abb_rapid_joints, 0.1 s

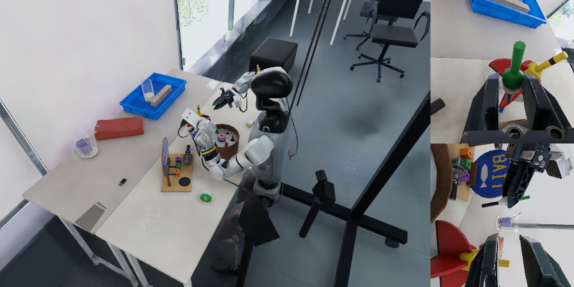R joints -66 -100 76 -3 -4 -52 -10, 277 -128 204, 47 84 -26, 23 16 96, 18. L joints -46 10 -3 -16 -103 60 65, 343 -22 182, 69 -58 -43, -31 -78 55, 17. Camera -102 813 966, 26 -66 -70, -93 -38 1
T_ROB_R: MoveAbsJ [-65.8,-99.9,76.3,-3.2,-3.8,-51.6,-10.5], vmax, fine, tool0;
T_ROB_R: g_MoveTo 17.6;
T_ROB_L: MoveAbsJ [-46.2,10.4,-2.9,-15.8,-103.2,60.5,64.6], vmax, fine, tool0;
T_ROB_L: g_MoveTo 17.5;

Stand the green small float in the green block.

T_ROB_R: MoveAbsJ [-66.8,-100.5,78.4,-4.3,9.7,-51.2,2.4], vmax, fine, tool0;
T_ROB_R: g_MoveTo 17.8;
T_ROB_L: MoveAbsJ [-48.4,11.0,-6.5,-17.1,-100.2,61.4,74.6], vmax, fine, tool0;
T_ROB_L: g_MoveTo 0.0;
